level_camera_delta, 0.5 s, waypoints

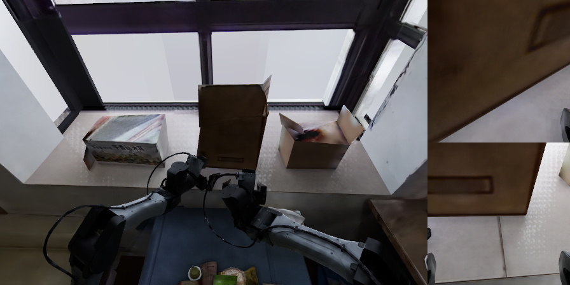R 85 640 441, 12 35 93, 99 -1 -12, 98. L -49 700 556, 63 29 72, 76 -2 -65, 98. Camera 717, -3 70 72, 100 4 0

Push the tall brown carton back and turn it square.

R500500500500500500501 L423446416505496498501
